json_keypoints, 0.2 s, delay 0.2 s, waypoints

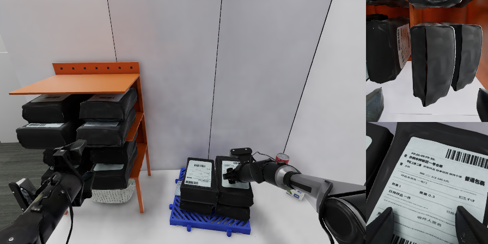R 466 -238 165, 70 10 -71, 15 -99 1, 55. L 291 217 389, 100 -2 -1, 1 -1 100, 89. Camera -90 -22 683, 89 -2 -45, -3 -100 -1
{"right": {"points": [382.5, -250.0, 250.4, 460.9, -201.0, 165.2, 471.8, -275.5, 165.6]}, "left": {"points": [171.3, 219.3, 390.5, 291.9, 217.1, 443.8, 290.7, 217.8, 334.6]}}

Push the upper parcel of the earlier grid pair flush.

{"right": {"points": [368.3, -240.7, 247.9, 443.2, -192.7, 159.1, 454.0, -266.8, 159.7]}, "left": {"points": [171.4, 219.5, 389.8, 292.0, 216.7, 443.7, 290.8, 218.1, 333.3]}}
